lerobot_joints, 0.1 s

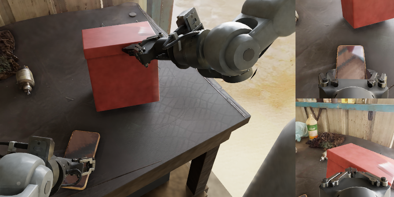R joints 34 54 -91 121 105 14 61, 551 -6 214, 84 27 -47, 31 -95 0, 0. L joints -5 -20 72 -105 -67 21 1, 458 207 26, 46 -44 -77, -69 -73 1, 76. Camera 39 284 714, 53 -37 -76, -58 -82 0
{"right_j1.pos": 33.8, "right_j2.pos": 53.6, "right_j3.pos": -90.8, "right_j4.pos": 121.3, "right_j5.pos": 105.3, "right_j6.pos": 14.0, "right_j7.pos": 61.0, "right_grip.pos": 0, "left_j1.pos": -5.3, "left_j2.pos": -19.5, "left_j3.pos": 72.1, "left_j4.pos": -105.4, "left_j5.pos": -66.7, "left_j6.pos": 21.1, "left_j7.pos": 1.3, "left_grip.pos": 85}

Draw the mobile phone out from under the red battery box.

{"right_j1.pos": 33.8, "right_j2.pos": 53.6, "right_j3.pos": -90.8, "right_j4.pos": 121.3, "right_j5.pos": 105.3, "right_j6.pos": 14.0, "right_j7.pos": 61.0, "right_grip.pos": 0, "left_j1.pos": -6.1, "left_j2.pos": -17.9, "left_j3.pos": 72.1, "left_j4.pos": -102.9, "left_j5.pos": -65.4, "left_j6.pos": 20.0, "left_j7.pos": 4.7, "left_grip.pos": 70}
